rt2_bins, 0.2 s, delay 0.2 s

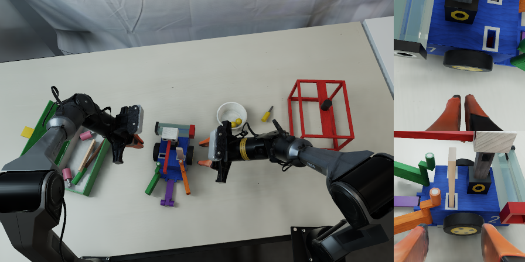R 264 -24 100, 22 78 -59, 97 -25 4, 39. L 326 153 75, -12 -46 -88, -99 13 7, 0. Camera 9 -5 867, 39 -1 -92, -12 -99 -4

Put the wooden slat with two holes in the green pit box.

0 133 137 140 133 128 127 187 128 128 128 128 128 128 255
